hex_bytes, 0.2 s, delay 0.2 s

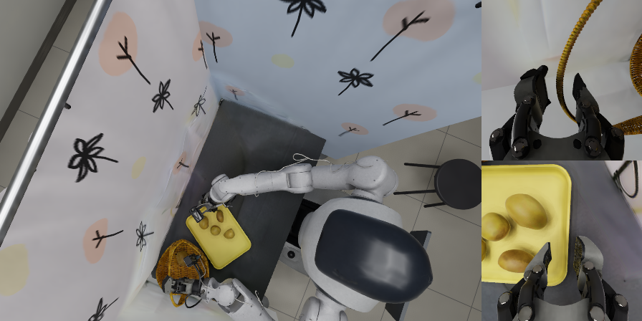R -168 1311 -86, -43 81 -38, -60 6 80, 32. L -283 1086 -363, -98 20 7, 19 98 -8, 32. Camera 1371, 0 99 11, 100 0 0

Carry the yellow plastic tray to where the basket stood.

800800800800800800BC98038177597FF7ED7E3BC2
